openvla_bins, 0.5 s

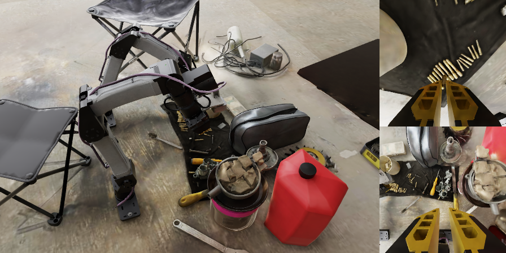R 39 1 985, 37 54 76, 37 66 -65, 16. L -25 -69 1392, -2 75 66, -61 52 -60, 7. Camera 967, 0 -71 -70

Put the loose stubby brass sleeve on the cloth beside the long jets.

128 133 186 125 125 146 42 109 115 141 129 96 96 4
